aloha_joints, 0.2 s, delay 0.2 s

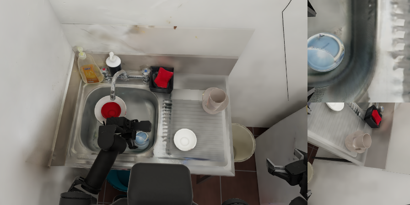R joints 32 -25 -71 -153 -15 75 75, 262 -441 404, 76 29 -59, 37 -93 1, 107. L joints -5 14 -22 -104 -58 26 -91, 378 104 98, 0 -37 -93, -100 0 0, 102. Camera 43 15 1332, 39 2 -92, 6 -100 1
[-0.082, 0.237, -0.379, -1.810, -1.004, 0.455, -1.594, 0.96, 0.558, -0.445, -1.237, -2.666, -0.258, 1.307, 1.305, 1.00]

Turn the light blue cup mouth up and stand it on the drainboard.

[-0.118, 0.254, -0.490, -1.665, -0.912, 0.472, -1.414, 0.92, 0.558, -0.445, -1.237, -2.666, -0.258, 1.307, 1.305, 1.00]
